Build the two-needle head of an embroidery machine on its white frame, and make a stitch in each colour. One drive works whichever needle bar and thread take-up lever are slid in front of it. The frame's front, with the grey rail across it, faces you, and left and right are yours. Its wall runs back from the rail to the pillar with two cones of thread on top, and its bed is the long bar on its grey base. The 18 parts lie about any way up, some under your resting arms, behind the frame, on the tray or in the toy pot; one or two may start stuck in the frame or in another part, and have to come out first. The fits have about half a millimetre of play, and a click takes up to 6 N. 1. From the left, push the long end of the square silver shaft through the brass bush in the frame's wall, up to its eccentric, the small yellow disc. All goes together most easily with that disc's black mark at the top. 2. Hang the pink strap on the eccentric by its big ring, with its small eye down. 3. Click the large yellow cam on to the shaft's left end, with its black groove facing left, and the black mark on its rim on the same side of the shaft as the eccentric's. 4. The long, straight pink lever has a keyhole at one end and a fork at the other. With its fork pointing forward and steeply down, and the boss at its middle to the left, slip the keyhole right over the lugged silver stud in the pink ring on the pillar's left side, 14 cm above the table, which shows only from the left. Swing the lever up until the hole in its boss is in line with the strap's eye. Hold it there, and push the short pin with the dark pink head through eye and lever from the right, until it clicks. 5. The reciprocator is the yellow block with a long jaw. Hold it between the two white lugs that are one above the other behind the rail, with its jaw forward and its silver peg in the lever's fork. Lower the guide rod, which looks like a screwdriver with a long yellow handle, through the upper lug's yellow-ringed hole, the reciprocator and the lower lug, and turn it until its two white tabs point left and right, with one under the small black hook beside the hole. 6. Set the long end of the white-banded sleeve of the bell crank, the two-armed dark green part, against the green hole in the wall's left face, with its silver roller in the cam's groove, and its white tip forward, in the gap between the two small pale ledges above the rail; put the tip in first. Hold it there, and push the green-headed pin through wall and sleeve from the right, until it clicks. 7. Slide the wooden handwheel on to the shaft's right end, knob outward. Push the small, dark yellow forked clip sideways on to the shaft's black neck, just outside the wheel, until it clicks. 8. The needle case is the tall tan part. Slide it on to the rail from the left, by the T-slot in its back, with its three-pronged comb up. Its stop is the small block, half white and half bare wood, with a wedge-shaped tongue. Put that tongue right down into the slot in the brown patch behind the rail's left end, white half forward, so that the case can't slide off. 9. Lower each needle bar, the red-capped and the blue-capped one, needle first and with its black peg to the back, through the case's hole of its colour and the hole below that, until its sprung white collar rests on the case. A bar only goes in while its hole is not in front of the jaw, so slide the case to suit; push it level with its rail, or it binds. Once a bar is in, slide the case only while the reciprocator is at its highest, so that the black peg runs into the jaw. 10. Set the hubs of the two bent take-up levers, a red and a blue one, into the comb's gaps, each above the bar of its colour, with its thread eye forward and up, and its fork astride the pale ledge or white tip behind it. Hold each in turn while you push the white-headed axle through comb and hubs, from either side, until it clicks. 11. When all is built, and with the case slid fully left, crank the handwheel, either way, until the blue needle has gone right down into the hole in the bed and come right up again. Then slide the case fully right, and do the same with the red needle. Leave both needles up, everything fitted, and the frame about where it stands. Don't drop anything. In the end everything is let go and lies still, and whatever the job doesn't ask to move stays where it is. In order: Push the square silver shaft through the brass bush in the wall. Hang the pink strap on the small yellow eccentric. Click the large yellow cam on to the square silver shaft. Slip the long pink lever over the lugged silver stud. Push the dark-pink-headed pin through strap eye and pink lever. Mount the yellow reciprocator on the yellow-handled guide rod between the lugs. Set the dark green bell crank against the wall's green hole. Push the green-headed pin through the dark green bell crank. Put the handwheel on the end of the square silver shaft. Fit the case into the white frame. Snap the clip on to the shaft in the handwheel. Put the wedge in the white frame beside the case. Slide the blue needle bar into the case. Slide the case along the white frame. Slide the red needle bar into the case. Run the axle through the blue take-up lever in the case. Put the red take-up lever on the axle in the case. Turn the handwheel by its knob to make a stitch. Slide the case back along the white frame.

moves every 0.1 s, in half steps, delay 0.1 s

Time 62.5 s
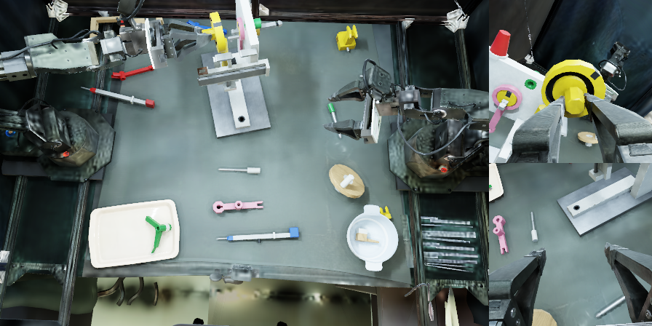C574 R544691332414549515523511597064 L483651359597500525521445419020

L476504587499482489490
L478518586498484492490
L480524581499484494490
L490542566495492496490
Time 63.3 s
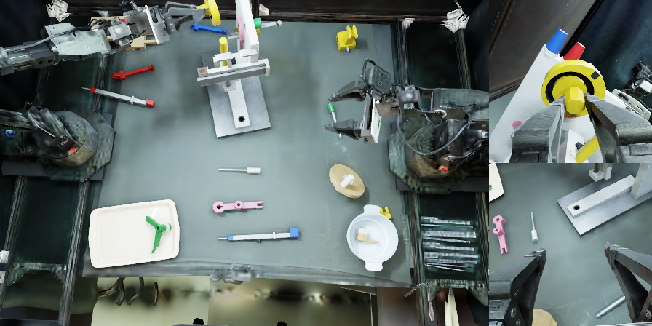C574 R544691332414549515523511597064 L479666381594498533525438426020

L519548492487514498490
L515536494490512498490
L512526496490508498490
L507518496492506498490
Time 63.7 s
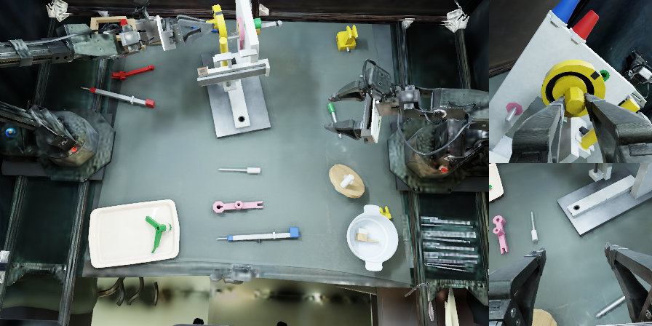C574 R544691332414549515523511597064 L483674378597501524518432429020

L505512497494504497490
L505508497494504497490
L505506497494504497490
L505506497495504498490
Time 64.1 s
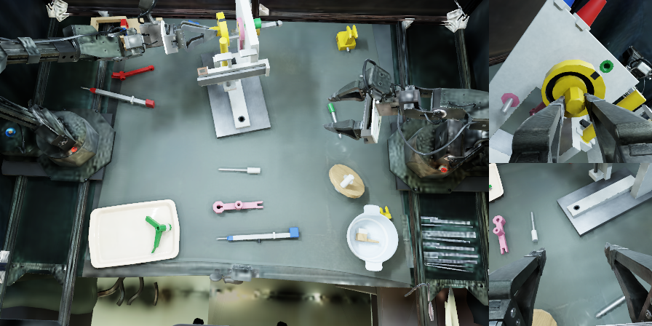C574 R544691332414549515523511597064 L484677376598501521515430431020

L505506497496504497490
L505504497496504497490
hold
L502496504
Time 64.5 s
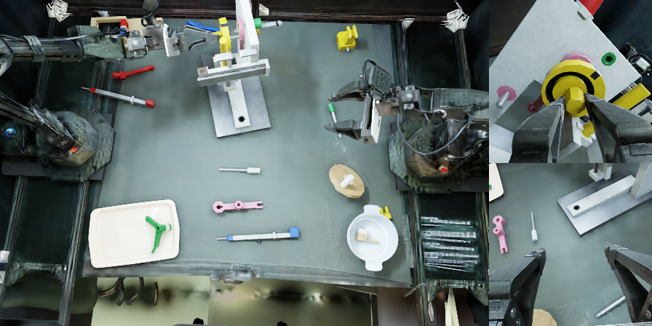C574 R544691332414549515523511597064 L485679375598502518513428432020

L500494504
L501492506
L501492506
L501490506
L501490506
L500492504
